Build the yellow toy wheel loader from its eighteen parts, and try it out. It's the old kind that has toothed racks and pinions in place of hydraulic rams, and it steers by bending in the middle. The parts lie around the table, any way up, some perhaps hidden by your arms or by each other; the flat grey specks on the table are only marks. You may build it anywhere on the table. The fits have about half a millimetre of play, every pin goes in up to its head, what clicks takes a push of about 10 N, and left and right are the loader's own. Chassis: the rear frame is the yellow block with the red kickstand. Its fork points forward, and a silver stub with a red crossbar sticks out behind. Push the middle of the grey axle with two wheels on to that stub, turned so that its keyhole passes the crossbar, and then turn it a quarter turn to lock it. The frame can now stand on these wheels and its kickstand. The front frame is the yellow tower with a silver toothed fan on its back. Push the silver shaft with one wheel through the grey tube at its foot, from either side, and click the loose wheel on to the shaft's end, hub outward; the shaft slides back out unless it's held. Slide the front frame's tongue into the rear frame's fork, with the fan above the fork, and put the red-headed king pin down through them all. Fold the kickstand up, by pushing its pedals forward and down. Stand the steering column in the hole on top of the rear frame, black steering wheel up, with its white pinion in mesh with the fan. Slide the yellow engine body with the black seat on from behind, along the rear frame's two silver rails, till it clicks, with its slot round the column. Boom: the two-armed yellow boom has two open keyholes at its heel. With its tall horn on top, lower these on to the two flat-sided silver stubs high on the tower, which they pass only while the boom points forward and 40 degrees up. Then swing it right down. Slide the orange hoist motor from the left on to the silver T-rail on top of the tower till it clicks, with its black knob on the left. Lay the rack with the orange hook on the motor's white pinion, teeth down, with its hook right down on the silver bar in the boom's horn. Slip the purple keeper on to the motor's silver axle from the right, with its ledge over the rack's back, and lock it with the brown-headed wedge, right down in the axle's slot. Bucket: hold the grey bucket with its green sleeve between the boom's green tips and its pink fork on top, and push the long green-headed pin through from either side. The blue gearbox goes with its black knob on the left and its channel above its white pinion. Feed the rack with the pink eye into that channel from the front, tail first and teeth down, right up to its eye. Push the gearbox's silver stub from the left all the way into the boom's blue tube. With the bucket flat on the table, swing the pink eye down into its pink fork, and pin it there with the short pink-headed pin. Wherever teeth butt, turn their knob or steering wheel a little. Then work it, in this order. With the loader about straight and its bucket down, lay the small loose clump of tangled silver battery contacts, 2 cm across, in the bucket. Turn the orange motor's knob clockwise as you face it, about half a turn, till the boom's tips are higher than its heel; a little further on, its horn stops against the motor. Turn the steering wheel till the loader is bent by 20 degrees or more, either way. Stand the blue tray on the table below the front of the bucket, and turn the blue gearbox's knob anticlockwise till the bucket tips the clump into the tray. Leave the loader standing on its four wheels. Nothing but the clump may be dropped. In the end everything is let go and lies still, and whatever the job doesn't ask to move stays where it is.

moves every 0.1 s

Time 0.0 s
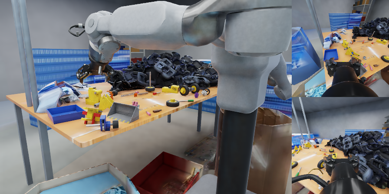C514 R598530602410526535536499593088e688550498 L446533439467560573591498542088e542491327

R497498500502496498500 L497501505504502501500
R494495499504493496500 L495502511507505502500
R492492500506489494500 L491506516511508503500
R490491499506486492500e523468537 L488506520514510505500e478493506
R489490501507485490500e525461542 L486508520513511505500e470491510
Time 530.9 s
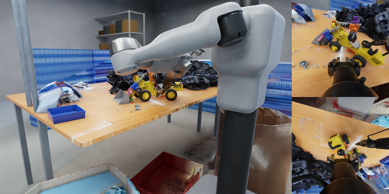C514 R536542552455585528449501414065e648455568 L518568527471574561576480561027e482508413

R497506504499499499500
R497506503499499498500
R497503503
R499502502e500506502 Le498494503
Re503506501 Le498494503
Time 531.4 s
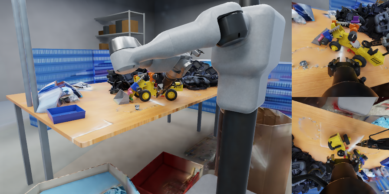C514 R535544552457586526450501414065e647456568 L518568527471574561576480561027e481507414

R499499502
R499498502
R499499502
R499499502
R499499502
R499499502
R499499502
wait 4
R497505500498499500500
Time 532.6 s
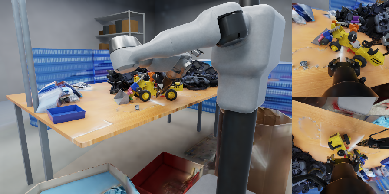C514 R535544553456586526450501413065e647457569 L518568527471574561576480561027e481506414

R494509501497498499500
R494509502497498499500
R496505501
R498506501
R498507500
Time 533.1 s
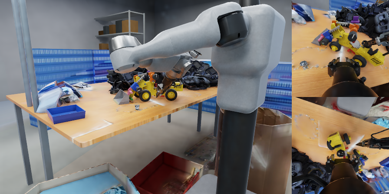C514 R532547553457587523452499412065e646458569 L518568527471574561576480561027e481506414

R497508501
R497507501
R497507501
R498505500
R499503500500500499460
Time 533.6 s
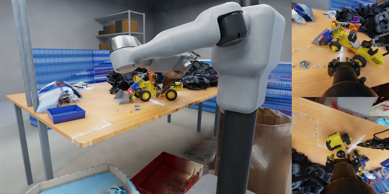C514 R531550554457587523452499412060e644459570 L518568527471574561576480561027e481506414

R500501500500500500460
R500501500500500500460
R501501500500500500460
R501501500500500500460
R501501500500500500460
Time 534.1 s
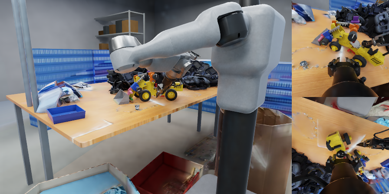C514 R531550554457587523452499412048e644459570 L518568527471574561576480561027e481506414

hold
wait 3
R500501499500492500490
R500500498500485500490
R501500498499483499490
R501501498499483499490
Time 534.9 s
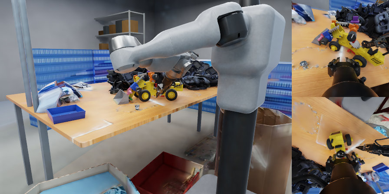C514 R531550553453587513472499404048e649460569 L518568527471574561576480561027e481506414

R500500498499483500490
R500500498499483500490
R500501498499483500490e505491497
R501501498500483500490e502486496
R502500499500483499490
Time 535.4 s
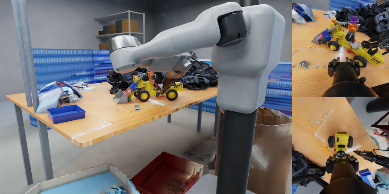C514 R531550552451587497504499400048e653459568 L518568527471574561576480561027e481506414

R502500498500482499490
R501500499500482499490
R500500499499483500490e490480496
R500500499499483500490e487476495
R502501499500483499490
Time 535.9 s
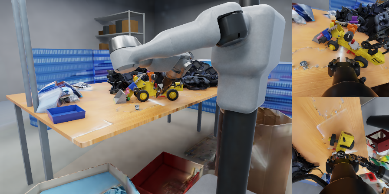C514 R532550552454587481537499407048e650453567 L518568527471574561576480561027e481506414

R501500499500483499490
R501500499500483500490
R501500499500482500490
R501500499500482499490e481492499
R500500499500483499490e480493499
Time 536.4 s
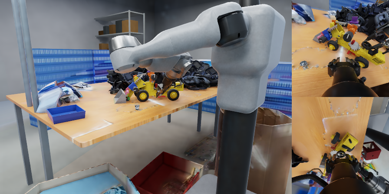C514 R532550551463587468565499424048e642450567 L518568527471574561576480561027e481506414

R500500499500483500490
R500500499500482500490
R500500499500482500490
R500500499500483500490
R500500499500483500490
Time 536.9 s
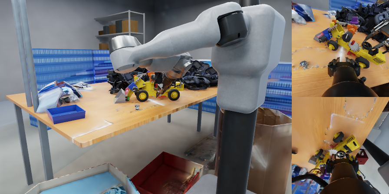C514 R533550550475587458586500449048e634449567 L518568527471574561576480561027e481506414

R499500499500490499490
hold
hold
hold
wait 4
R500500500500500500517
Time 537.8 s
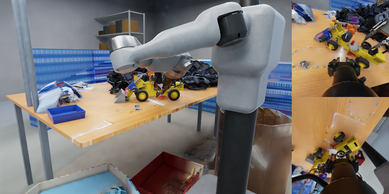C514 R533550550478587456589499454048e630449567 L518568527471574561576480561027e481506414

R500500500500500500517
R500500500500500500515
R500500500500500501505
hold
hold
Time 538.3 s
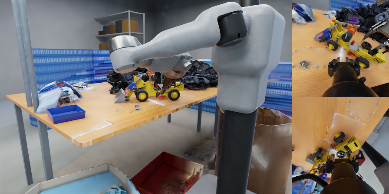C514 R533550550478587456589499454063e631449567 L518568527471574561576480561027e481505413

hold
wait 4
R501495502 L495499493500503501512
R502492504 L490498485500507502512
R502487506 L484497475499510503508
R502485508 L482497470499512504500
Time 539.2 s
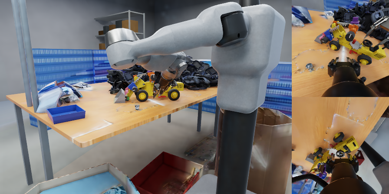C514 R534547551478587456589499454063e632449567 L513567521476573564584482552038e481501400

R501488507 L484497475500509504500
R501488506 L485498474500508503500
R501486506 L485497472500510503500
R500486506 L483498474499508503500
R500486505 L484498474499508503500
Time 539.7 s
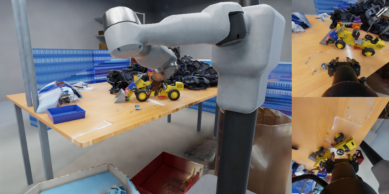C514 R535541554478587456589499454063e634447566 L505566509484572567592487536038e486492376

R501485504 L482497471500509503500e523486452
R500486505 L481498472499507503500e523488458
R499492503 L481498473499508502500
R499497502 L480497472500509503500
R499499501 L479499477500505503500
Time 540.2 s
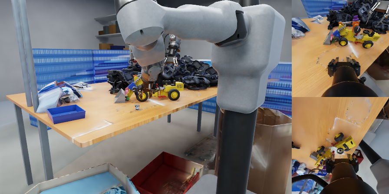C514 R535538555478587456589500454063e635445565 L497564496491572569598492521038e497485357

R499499501 L483500477500506502500
R499498501e496494497 L483500475500509503500
Re496493497 L483501480499504503500
L486503485499505502500
L489504487499509502500
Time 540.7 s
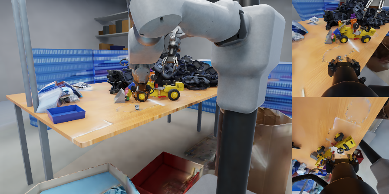C514 R535537555478587456589499454063e634444565 L491565487499572570600496506038e504481349

L483505486499507503500
L487503489500505502500
L492505496500503501500
L495506502
L500507505500501501500
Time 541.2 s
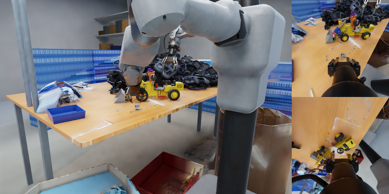C514 R535537555478587456589500454063e634444565 L487566485501572570600499499038e504481348

Re496495498 L501507505
Re496494497 L501508504500502500500
L500507504
L499506502
L501503501
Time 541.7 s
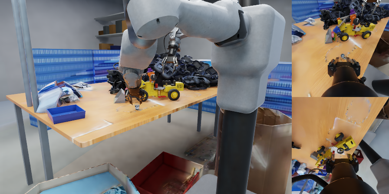C514 R535537555478587456589500454063e633442564 L487569486502571570600499498038e502482350

L501502500
hold
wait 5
L502503505
L504506510500501500500
L504505507
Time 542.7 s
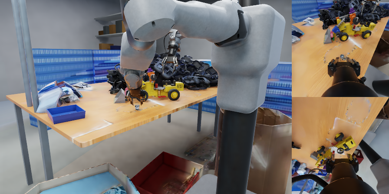C514 R535537555478587456589500454063e633442564 L488570488503571570600499497038e500483352

L500506505
L499507506
L500507506
L500504503
L500503503
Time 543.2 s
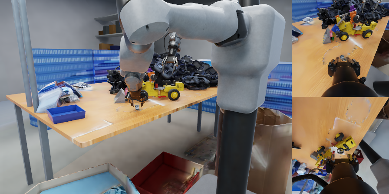C514 R535537555478587456589500454063e633442564 L488573491503571570600499497038e498484355

L500504504
L500506505
L499506505
L500504503
L500501501499500500462
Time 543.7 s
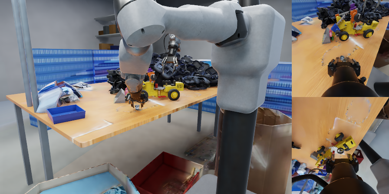C514 R535537555478587456589500454063e633442564 L488575493503572570600499496032e496485357

L500500500499500500462
L499499500500500500474
L499498501501500500481
L499498501501500500481
L499499500500500500481
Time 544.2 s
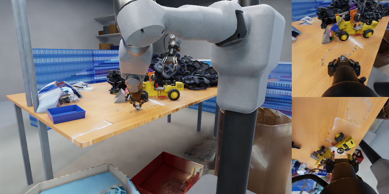C514 R535537555478587456589500454063e633442564 L488575493503572570600499496020e496485357

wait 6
L499495500
L499490500
L497475505500502500490
L496464510501504500490
L484459526502506501490
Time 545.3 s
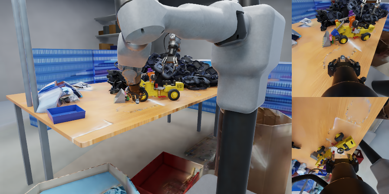C514 R535537555478587456589500454063e633442564 L487566496507572569600498492020e496484358

L475464537501508501490
L472471540501507502490
L474480534501505502490
L478486531500505501490
L485491519
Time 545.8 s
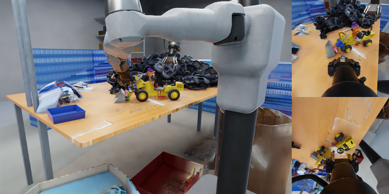C514 R535537555478587456589500454063e633442564 L477555512514572568598499480020e487485373

L484491520501503501490
L483492525500505500490
L486493522501503500490
L484494522501502501490
L483496526500504500490
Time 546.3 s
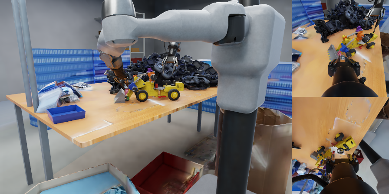C514 R535537555478587456589500454063e633442564 L471552522519572567597499474020e482485384

L486495523500504500490e491491529
L482498522500503501490e492491529
L480500525500505501490
L486499520500503500490
L484502520499503500490
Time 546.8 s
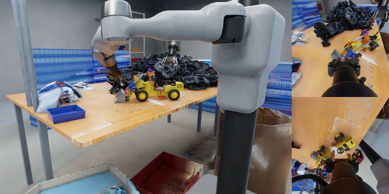C514 R535537555478587456589500454063e633442564 L464551534524572566594499467020e479483400

L482505526499505500490
L484504523500504501490
L484514517500504501490
L487521515500505501490
L492521511499504500490
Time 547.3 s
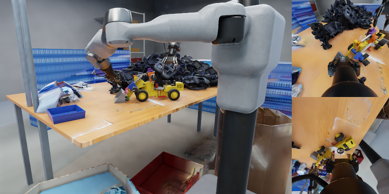C514 R535537555478587456589500454063e633442564 L458556544529572563591500458020e478485416

L495520504
L497519501
L500520499
L501516499
L501512500
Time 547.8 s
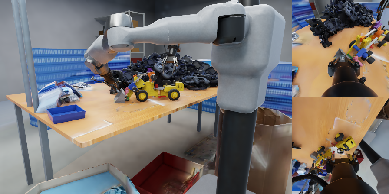C514 R535537555478587456589500454063e633442564 L457563545530572563590500457020e478488420

L501511500
L501510500
L501511500
L501510500
L501509500
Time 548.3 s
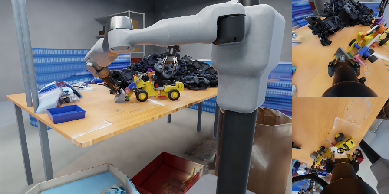C514 R535537555478587456589500454063e633442564 L457567545530572563590500457020e479490421

L501506500
L501504500
L501503500
L501503500
L502503500
L502502500
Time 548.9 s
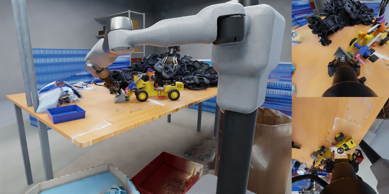C514 R535537555478587456589500454063e633442564 L456568545530572563590500457020e479490421

L501502500
L502501500
L502501500
L501501500
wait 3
L501501500
hold
L502505499
L502509499501499500490
L502510499
L502505498
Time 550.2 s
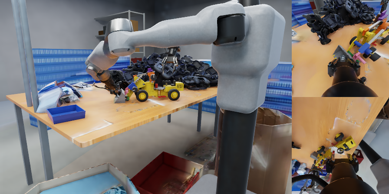C514 R535537555478587456589500454063e633442564 L457571544529572563591500458020e479492420

L501503500
L500505500
L500507500
L499506501
L500503501
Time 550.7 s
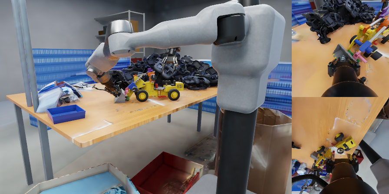C514 R535537555478587456589500454063e633442564 L457573544529572563591500458020e479493421

hold
hold
hold
L500500500500500500514
L500500500500500500511
L500500500500500500509
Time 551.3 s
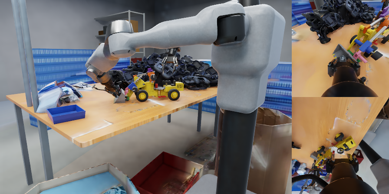C514 R535537555478587456589500454063e633442564 L457573544529572563591500458029e479493421

hold
hold
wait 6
L499497497
L497493495
L494487489
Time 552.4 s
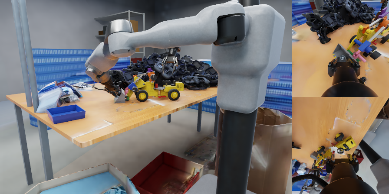C514 R535537555478587456589500454063e633442564 L457572543530572563591500458029e479492419

L492482486
L490478483
L490476482501500500500
L492480487508503500523
L496485492515507500523
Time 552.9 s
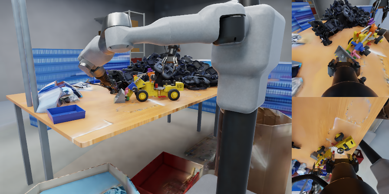C514 R535537555478587456589500454063e633442564 L453562536532566568589504454042e478490411

L498489494517507499516
L496488493517505499500
L498484495517505498500
L500484496517505497500
L502483498517504497500
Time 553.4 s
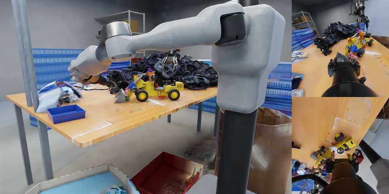C514 R535537555478587456589500454063e633442564 L454554535542544580584516447052e479496407

L505483498517503496500
L511482499517502495500e506524492
L514483499517501494500e507525490
L521481499517500492500
L526482498516498491500
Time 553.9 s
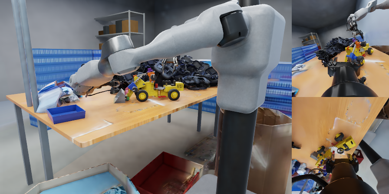C514 R535537555478587456589500454063e633442564 L461544535547510588585524452052e482507402

L532485496514496490500
L537488494511495489500
L526493495506498493500e510515477
L527494494504497495500e512514474
L528489493506492493500
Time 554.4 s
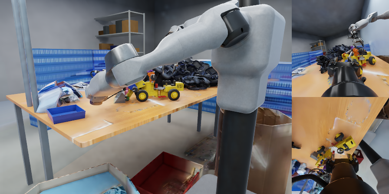C514 R535537555478587456589500454063e633442564 L474539532537491592592518465052e487513389

L528495493504496495500
L530498492502496496500
L529495490502491495500
L531499490501495496500e514505473
L534500490500495497500e515506474
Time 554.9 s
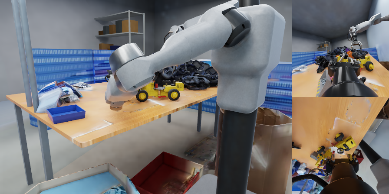C514 R535537555477587456589500454063e633442564 L487538528525485596596512476052e492514376

L530496489500489498500
L530498489499493498500
L533498490498494500500
L532500489497489502500
L532500491498493501500e512501483
